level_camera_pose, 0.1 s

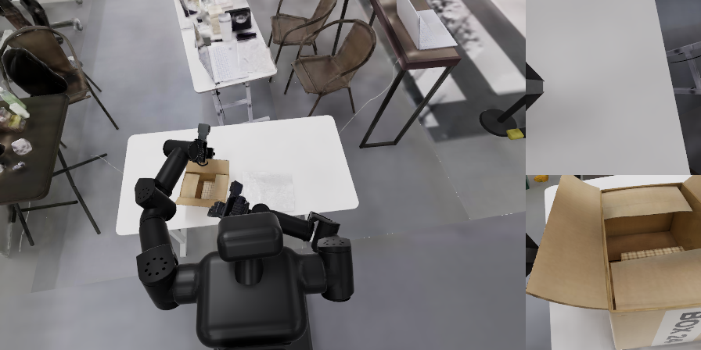R -254 1163 424, -67 72 16, 70 69 -17, 0. L -284 1165 735, 6 89 46, 99 0 -14, 0. Camera 1286, -2 88 47, 100 2 0
R436791356433572516570569483000 L429791434506589546599500486000

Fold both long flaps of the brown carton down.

R437788364432572517570570483000 L428792430507589546599500486000
